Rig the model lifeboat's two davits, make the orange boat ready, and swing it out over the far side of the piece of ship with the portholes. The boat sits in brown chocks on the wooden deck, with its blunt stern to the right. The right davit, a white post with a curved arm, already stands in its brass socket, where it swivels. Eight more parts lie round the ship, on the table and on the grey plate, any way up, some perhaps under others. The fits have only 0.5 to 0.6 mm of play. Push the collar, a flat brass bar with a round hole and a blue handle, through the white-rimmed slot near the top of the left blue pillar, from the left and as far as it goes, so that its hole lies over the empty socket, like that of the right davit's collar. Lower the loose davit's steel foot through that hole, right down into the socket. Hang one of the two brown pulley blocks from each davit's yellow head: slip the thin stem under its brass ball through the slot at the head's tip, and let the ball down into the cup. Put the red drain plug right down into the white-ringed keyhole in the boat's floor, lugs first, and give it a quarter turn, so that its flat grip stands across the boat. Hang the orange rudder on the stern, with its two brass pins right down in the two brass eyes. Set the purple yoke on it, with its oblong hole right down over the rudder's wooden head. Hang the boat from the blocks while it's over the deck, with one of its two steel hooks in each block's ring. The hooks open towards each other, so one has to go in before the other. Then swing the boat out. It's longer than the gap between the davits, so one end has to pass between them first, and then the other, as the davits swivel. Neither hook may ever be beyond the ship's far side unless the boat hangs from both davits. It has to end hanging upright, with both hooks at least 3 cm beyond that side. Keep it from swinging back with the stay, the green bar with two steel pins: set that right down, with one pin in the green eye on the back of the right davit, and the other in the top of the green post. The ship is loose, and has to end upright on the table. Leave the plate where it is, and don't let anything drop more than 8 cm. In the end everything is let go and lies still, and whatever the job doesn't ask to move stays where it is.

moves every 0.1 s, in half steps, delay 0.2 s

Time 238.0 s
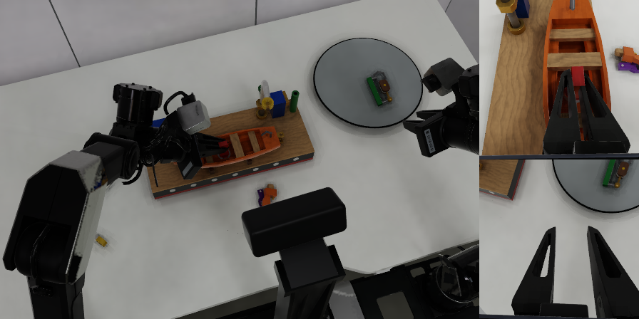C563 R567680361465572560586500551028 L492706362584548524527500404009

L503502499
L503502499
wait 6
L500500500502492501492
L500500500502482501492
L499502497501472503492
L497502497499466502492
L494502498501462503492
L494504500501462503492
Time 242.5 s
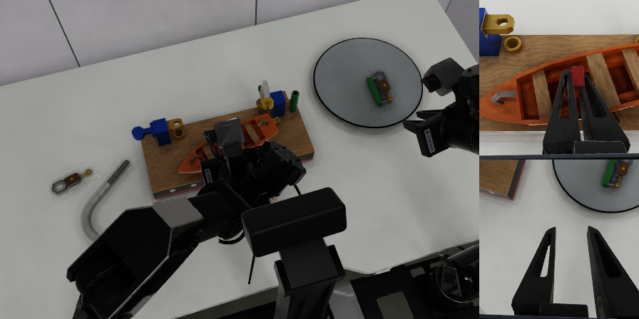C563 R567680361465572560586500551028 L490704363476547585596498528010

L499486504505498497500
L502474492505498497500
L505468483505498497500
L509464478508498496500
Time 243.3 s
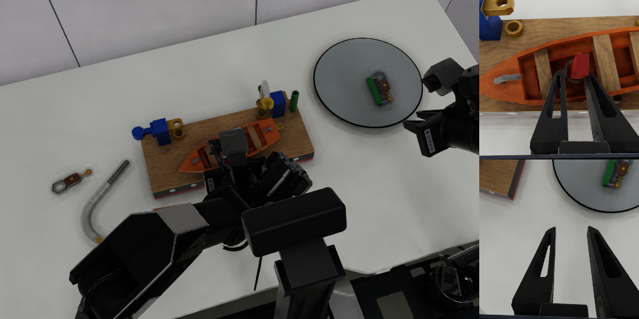C563 R567680361465572560586500551028 L491706359475549584596501528020

L504470489508498496500
L506470489508500496500
L504474495506500495500
L501476498505498497500
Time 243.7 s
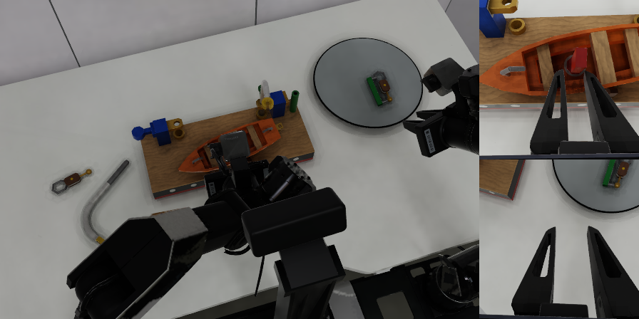C563 R567680361465572560586500551028 L491704356475549584596501528020

L497478501505498497500
L501480503506498495500
L501480504506498495500
L501480504508498496500
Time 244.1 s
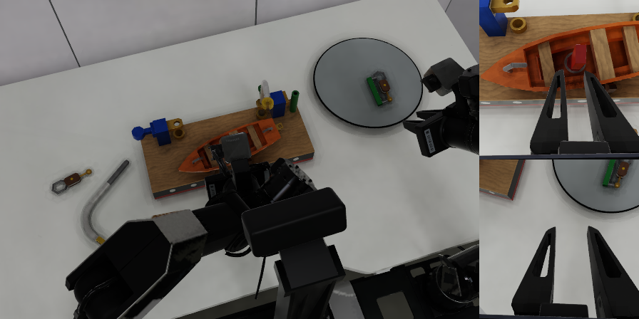C563 R567680361465572560586500551028 L491704355475549584596502528020

L499484502505500497500
L500490500
L500496500
hold
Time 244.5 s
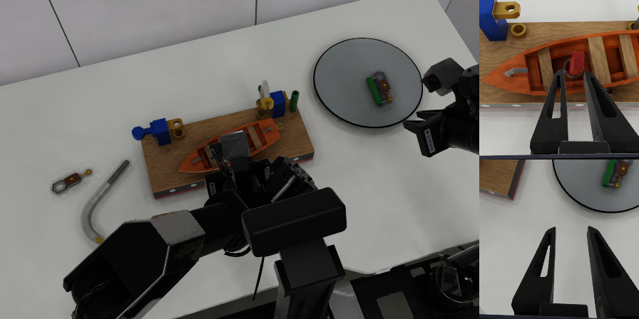C563 R567680361465572560586500551028 L492701356475547585596499528020

hold
hold
L497508510498504506500
L496514518496508511500
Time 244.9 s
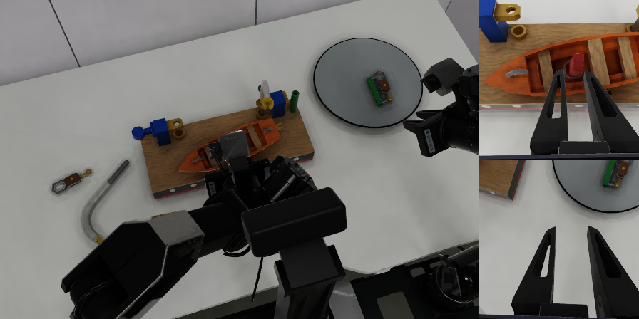C563 R567680361465572560586500551028 L492701356476547585596499528020

L495512515498504508500
L493514515498500506500
L495514515499502504500
L495514517
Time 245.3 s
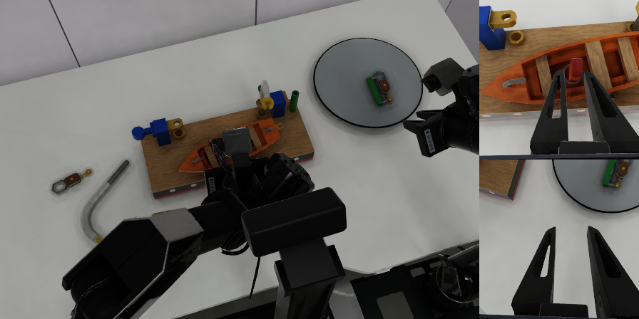C563 R567680361465572560586500551028 L492702358477547585597504524020

L494510511499500502500
L494508511
L494510513
L493510515
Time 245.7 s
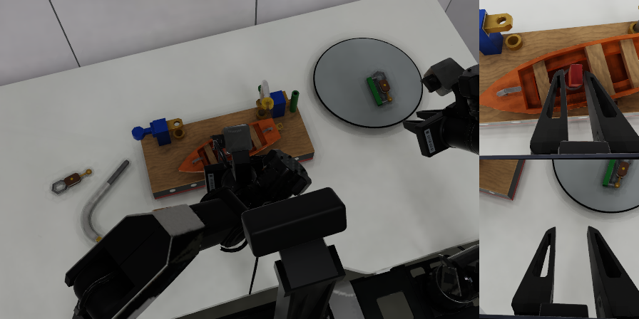C563 R567680361465572560586500551028 L491703360477546586597506523021

L494508511
L496506505
L497504503
L497502501500500500480
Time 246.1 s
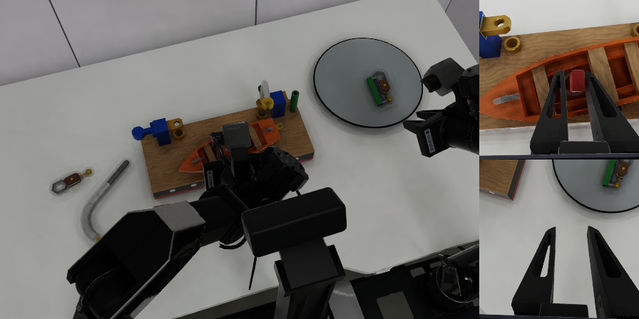C563 R567680361465572560586500551028 L491705362477547585597506523021

L497502501498500499480
L497502501498500499491
L497500501500500500492
L497502501499498502492
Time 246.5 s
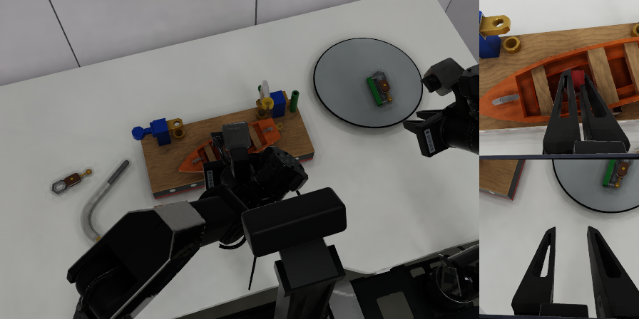C563 R567680361465572560586500551028 L491705362477547586597506523009

hold
hold
hold
hold
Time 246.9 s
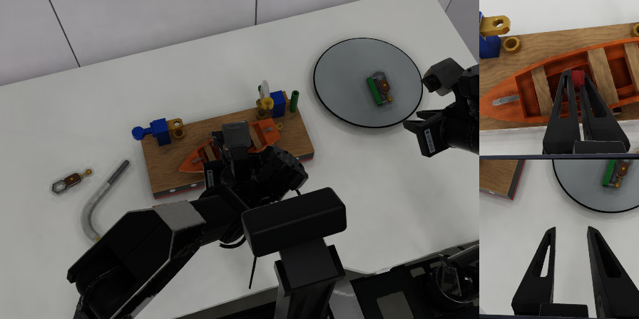C563 R567680361465572560586500551028 L491705362477547585597506523009

hold
L497498501490504497492
L495496503481506494492
L494490505477508493492
L495488503477508493492
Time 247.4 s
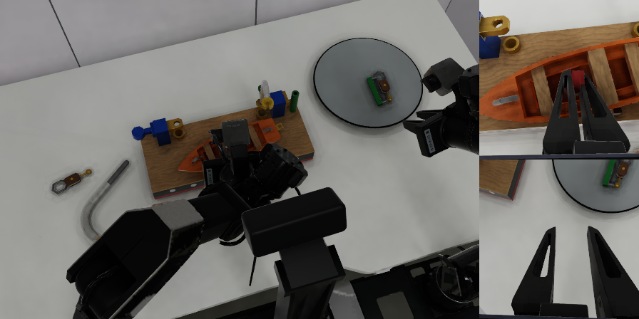C563 R567680361465572560586500551028 L490705362478550584597506522009

L496490501478512491492
L497490501478514491492
L498494499481516494492
L501498498485516495492
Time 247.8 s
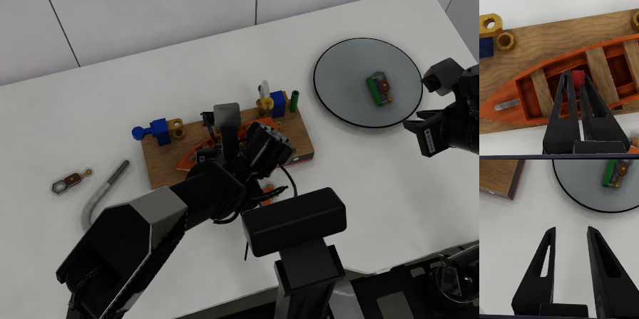C563 R567680361465572560586500551028 L490705363487565575599503514009

L501496496492510498492
L502496494
L504496495
L504498495
